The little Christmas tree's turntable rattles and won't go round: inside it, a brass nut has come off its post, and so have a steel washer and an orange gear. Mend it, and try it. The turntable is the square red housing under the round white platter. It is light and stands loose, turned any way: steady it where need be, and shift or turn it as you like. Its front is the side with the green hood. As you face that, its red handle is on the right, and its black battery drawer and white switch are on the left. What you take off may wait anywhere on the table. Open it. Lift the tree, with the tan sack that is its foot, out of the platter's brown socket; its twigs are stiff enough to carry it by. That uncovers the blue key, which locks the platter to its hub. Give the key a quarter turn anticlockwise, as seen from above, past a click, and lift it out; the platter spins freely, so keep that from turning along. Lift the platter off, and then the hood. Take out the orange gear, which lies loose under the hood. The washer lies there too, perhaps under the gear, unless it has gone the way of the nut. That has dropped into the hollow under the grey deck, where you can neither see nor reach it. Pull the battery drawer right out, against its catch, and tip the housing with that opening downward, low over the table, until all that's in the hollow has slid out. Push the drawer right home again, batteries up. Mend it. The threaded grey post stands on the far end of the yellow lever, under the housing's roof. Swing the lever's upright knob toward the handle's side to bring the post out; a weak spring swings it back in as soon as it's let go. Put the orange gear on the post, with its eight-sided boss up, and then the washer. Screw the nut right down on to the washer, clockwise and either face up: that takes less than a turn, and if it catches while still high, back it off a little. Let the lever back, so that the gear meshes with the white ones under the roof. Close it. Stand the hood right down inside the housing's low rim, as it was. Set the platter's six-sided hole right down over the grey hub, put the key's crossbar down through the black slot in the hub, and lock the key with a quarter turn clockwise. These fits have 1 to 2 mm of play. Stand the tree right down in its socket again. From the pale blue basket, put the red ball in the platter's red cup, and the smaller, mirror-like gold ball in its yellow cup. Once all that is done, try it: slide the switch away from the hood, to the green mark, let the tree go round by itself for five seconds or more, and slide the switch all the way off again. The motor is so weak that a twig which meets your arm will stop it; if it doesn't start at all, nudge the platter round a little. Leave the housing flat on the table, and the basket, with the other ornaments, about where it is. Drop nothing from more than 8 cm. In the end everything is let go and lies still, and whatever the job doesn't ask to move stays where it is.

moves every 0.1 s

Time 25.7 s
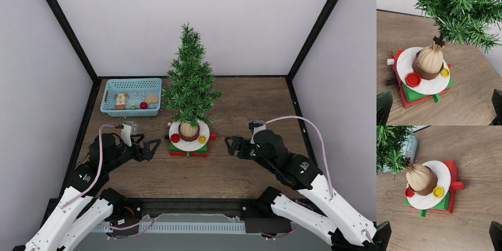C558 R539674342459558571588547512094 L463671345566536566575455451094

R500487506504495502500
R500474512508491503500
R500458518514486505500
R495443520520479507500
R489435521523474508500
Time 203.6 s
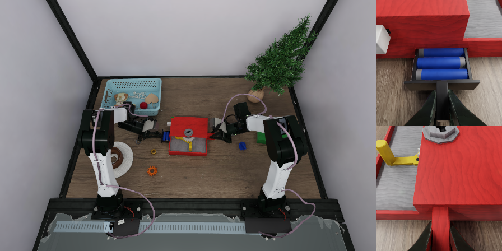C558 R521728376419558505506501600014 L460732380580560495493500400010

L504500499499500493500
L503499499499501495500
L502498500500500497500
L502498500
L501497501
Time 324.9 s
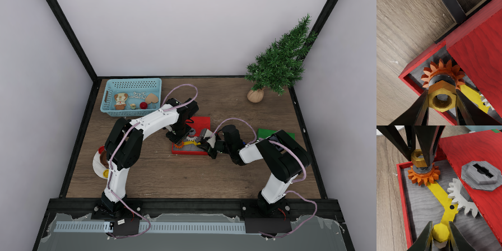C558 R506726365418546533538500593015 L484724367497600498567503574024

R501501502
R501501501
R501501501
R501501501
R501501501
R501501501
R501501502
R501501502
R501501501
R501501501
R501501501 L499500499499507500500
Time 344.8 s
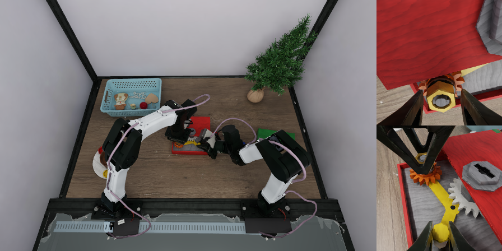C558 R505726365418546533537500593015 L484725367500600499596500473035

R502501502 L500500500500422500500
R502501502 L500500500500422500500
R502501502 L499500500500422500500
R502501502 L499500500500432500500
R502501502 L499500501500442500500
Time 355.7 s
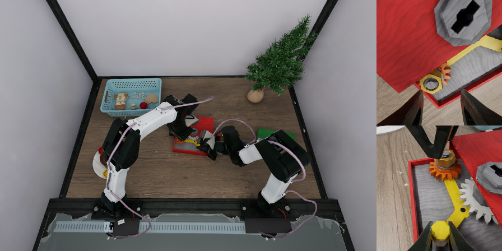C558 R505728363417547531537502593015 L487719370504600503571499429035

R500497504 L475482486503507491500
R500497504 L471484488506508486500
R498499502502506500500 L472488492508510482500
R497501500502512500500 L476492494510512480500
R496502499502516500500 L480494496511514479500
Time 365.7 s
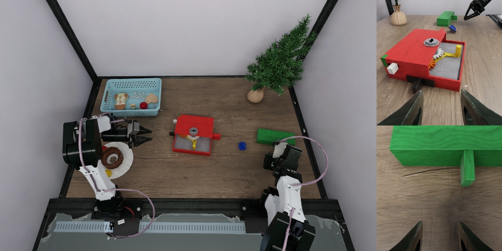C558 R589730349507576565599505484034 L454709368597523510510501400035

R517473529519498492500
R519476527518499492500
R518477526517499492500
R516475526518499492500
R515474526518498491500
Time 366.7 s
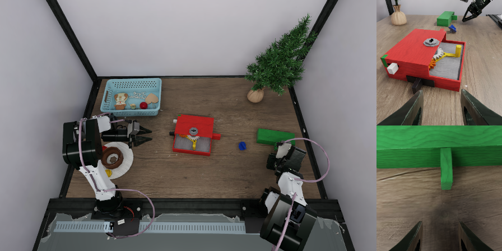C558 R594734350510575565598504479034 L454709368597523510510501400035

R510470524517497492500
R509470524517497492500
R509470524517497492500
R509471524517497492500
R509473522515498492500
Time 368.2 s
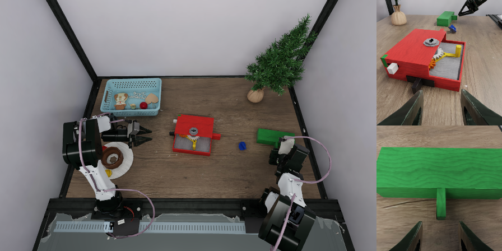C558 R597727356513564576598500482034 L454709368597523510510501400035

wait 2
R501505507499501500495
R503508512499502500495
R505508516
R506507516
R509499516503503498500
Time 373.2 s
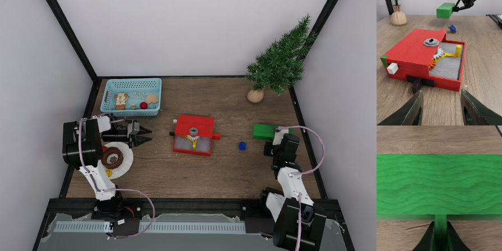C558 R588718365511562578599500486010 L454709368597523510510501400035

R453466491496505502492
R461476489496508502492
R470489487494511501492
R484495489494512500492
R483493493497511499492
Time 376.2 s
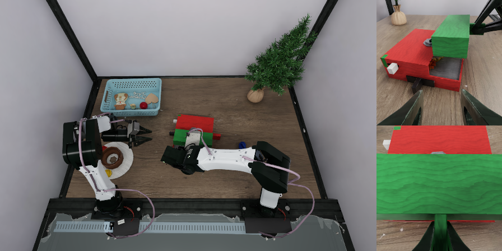C558 R499712355507568573599504486010 L454709368597523510510501400035

R499491503505503494492
R500494503505502494492
R502496503505502494492
R502497503505502495492
R502498503505502495492
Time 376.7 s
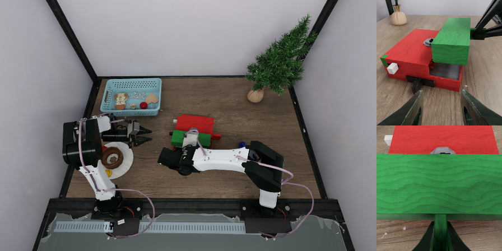C558 R497714355509568573599503486010 L454709368597523510510501400035

R502498504505502496492
R502498504505502496492
R502496505506502497492
R503495504506501497492
R503493504506501497492
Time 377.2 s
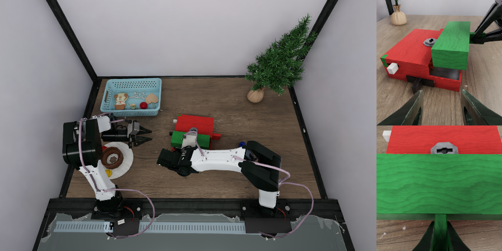C558 R496716355509568573599503485010 L454709368597523510510501400035

R504493504505501496492
R506493504505501495492
R507493504505501495492
R506494503505501495492
R505495502503501496492
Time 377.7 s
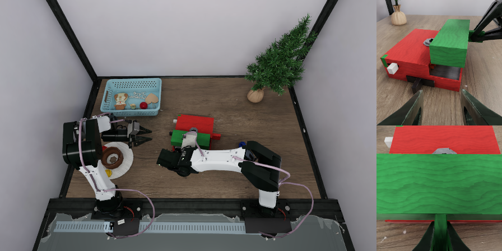C558 R496715356510566575599502485010 L454709368597523510510501400035

R504497501502501496492
R502498501
R500498501
R499498500
hold
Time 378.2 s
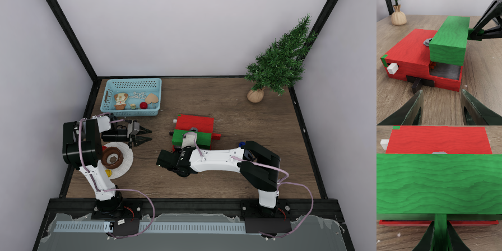C558 R497714356513564576599499484010 L454709368597523510510501400035

hold
hold
R498504500500499503492
R498509501501499505492
R498514501501499506492
R500517501501499506492
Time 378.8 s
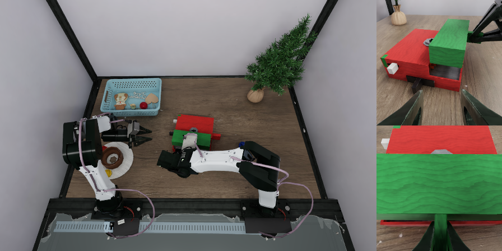C558 R497717356511564576599502484010 L454709368597523510510501400035

R499514503501499505492
R499513506501499505492
R499512506500499503492
R500514505
R501514504
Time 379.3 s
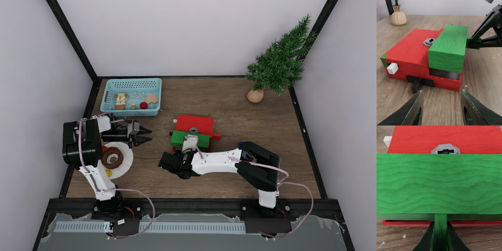C558 R496719357508563578599507485010 L454709368597523510510501400035

R503517503
R505518503
R505517502
R507514502
R508512501
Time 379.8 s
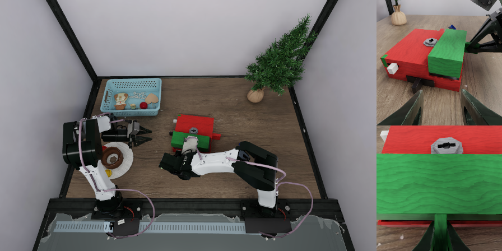C558 R496722357508562578599507485010 L454709368597523510510501400035

R509510501
R510509501
R508508502499499498492
R506507501498499498492
R504506501498499497492
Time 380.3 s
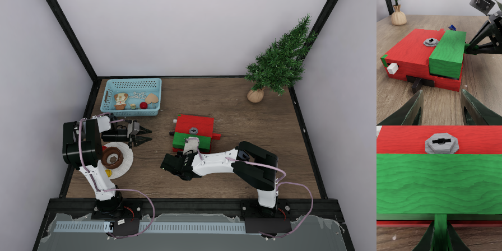C558 R497724357508562578599505485010 L454709368597523510510501400035

R503506501498499496492
R503507501498499495492
R502507501498499495492
R502507501498499496492
R502507501499500497492
R502508501498499497492
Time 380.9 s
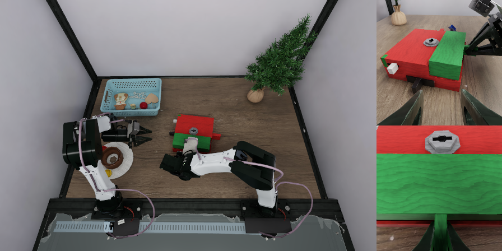C558 R497725357510562578599503485010 L454709368597523510510501400035

R502509500498499497492
R502509500498499497492
R502509500498499497492
R502509500498499497492
R502509500498499497492
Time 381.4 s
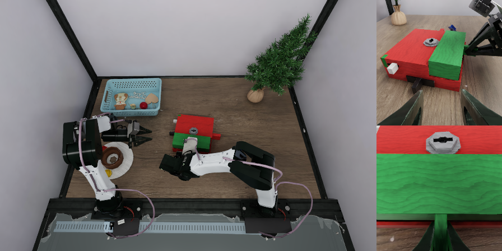C558 R497725357510562578599503485010 L454709368597523510510501400035

R502509500497499498492
R502509500497499498492
R503509499497499498492
R503509499497499498492
R503509499497499498492
R503509499497499498492
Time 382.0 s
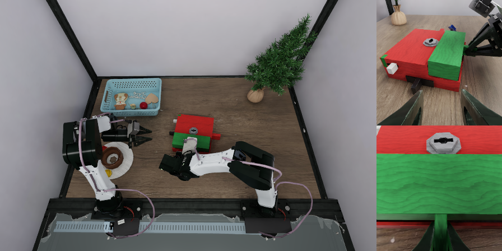C558 R497725357510561578599503485010 L454709368597523510510501400035

R503509499497499498492
R503509498497499498492
R503509498496499498492
R503506499496500499492
R503503499496500500492
R503501499496500501492
R503498500495501502492
R505498500495501502492
R506498500495501503492
R507498499496501503492
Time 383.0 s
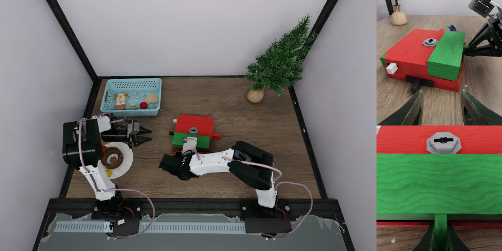C558 R497725358510562578599503485010 L454709368597523510510501400035

R507498499496500503492
R510499499496500502492
R511499498497500501492
R510500498497500500492
R509500498497501498492
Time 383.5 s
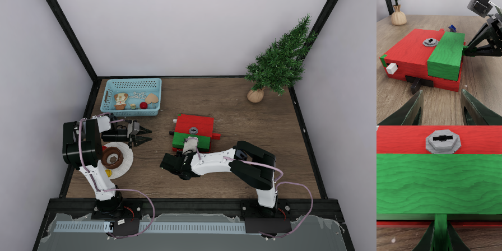C558 R497725358509563577599505485010 L454709368597523510510501400035

R508501499497501497492
R508501499497501496492
R507503499497501496492
R507504499497501496492
R506506499497501497492
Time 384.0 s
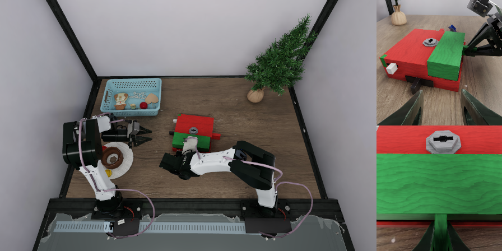C558 R497725358510563577599503485010 L454709368597523510510501400035

R505507499497501497492
R505508499497501497492
R504509499497500497492
R505509498497500497492
R506509498497500497492
R506509498497500497492
R506509497497500497492
R506509497497500497492
R506509497497500497492
R506510497497500497492
R506509497497500497492
R507510497497500497492
R507510497497500497492
R507509497497500497492
R507509497497500497492
R507509497497500497492
R506507497497500498492
R505504498497500499492
R504501498497500500492
R504498498497500502492
R504497498498501502492
R504495498498501503492
R505496498498501503492
R506496498498501503492
R507496497498501503492
R508497497498501503492
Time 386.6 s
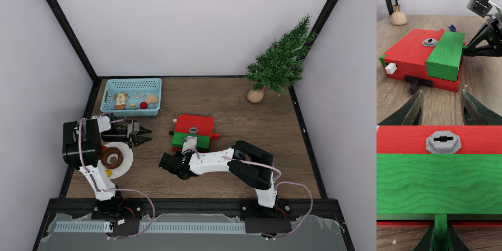C558 R496725358510562577599504484010 L454709368597523510510501400035

R508497497498501503492
R508497497498501503492
R507496498498501502492
R507496497497501502492
R508496497497501502491
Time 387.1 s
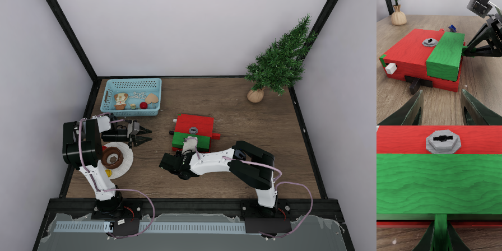C558 R496725358510563577599505484010 L454709368597523510510501400035

R507496498498501502492
R506496498
R503495498
R502496499
R501497500
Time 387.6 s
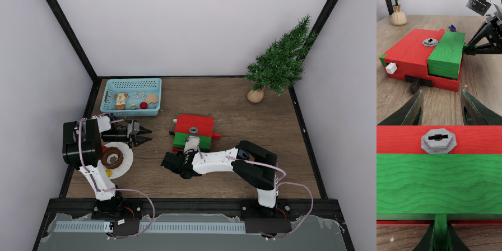C558 R498725357509565576598506484010 L454709368597523510510501400035

R501498500
R501498500
R501498500
R501498500
hold
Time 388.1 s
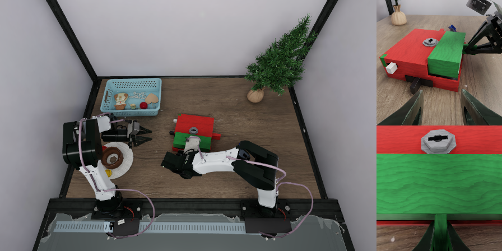C558 R498724357509565576598507483010 L454709368597523510510501400035

hold
R501500500500500498492
R501501500
R501502500500500497491
R501503500500500496492
R500504500500500495492
R500505500499500495492
R499506501500500495491
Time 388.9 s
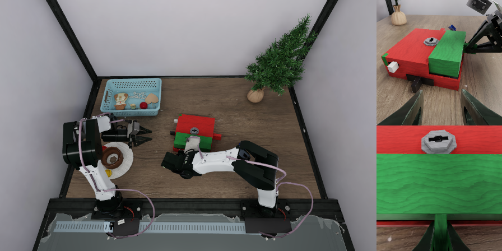C558 R499724357510565575598505483010 L454709368597523510510501400035

R498507502500500495491
R497508502500499495491
R497509502500499496492
R497509502500499497492
R497510502500499497491
R497510502500499497491
R497510501500499497491
R497510501500499497491
R497509502
R497509502
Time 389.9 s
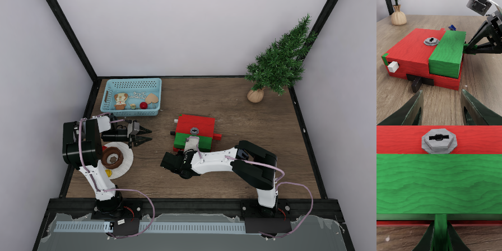C558 R499725357511565575598502483010 L454709368597523510510501400035

R497509501
R497508501
R497503501
R497503501
R497503501
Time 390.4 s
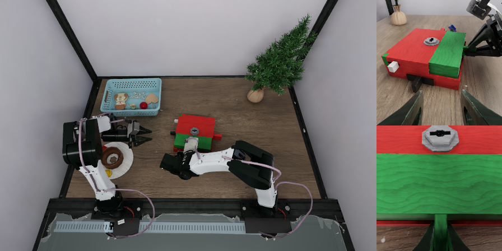C558 R499726357513564576599500483010 L454709368597523510510501400035

R497503501
R498503500
R498503500
R499503500
R499503500
R499503499
R499503499
R499502499
R499502499
R499502499
R499502499
R499502499499500500519
R499502499499500500519
R499502499499500500518
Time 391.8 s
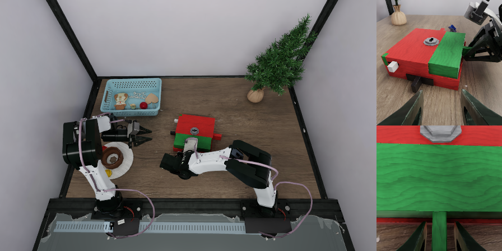C558 R499729357514566574599497484027 L454709368597523510510501400035

R498493501502500502500
R498489501504501503500
R497489501504501503500
R498489501504501503500
R498489502504501503500
R499490503503501503500
R500491503503501502500
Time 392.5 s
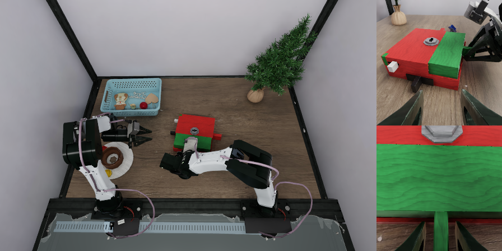C558 R498728357513566574599499484028 L454709368597523510510501400035

R501495502503501501500
R501498501
hold
R502501501
R502502500
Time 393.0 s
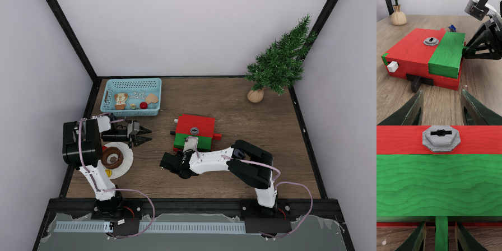C558 R498727358513564575598501483028 L454709368597523510510501400035

R501502500
R501502499
R501503499
R501503499
R501503499
R501503499
R500495491 L491501498496496504495
R499488483 L482503496492491509495
R499485479 L473504494488486513494
R498481480 L469505492486484517500
